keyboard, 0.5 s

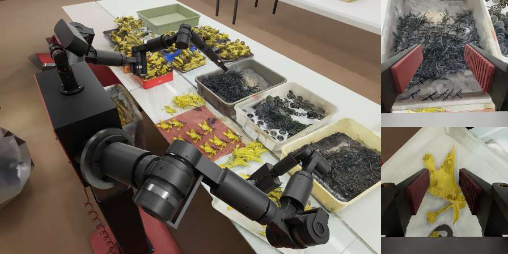R 199 935 530, -55 83 -5, -10 0 100, 41. L 189 714 1259, 59 74 32, 50 -2 -87, 58. Camera 956, 0 69 73, 100 -1 0

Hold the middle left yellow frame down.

R> a6 r32 w6 z6
